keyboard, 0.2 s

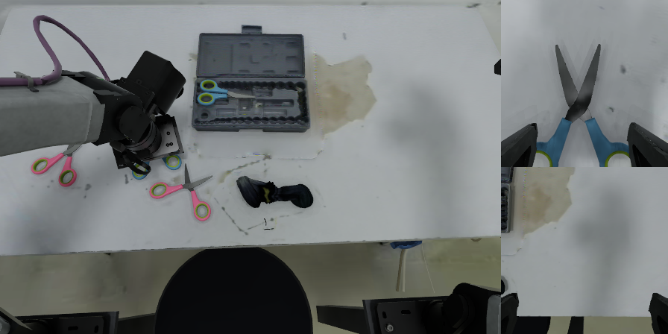R 343 256 243, -2 90 44, 100 0 4, 90. L -177 523 271, -13 94 31, 95 3 31, 62. Camera 549, 2 91 41, 100 -3 0

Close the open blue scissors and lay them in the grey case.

L> a1 f7 s2 x1
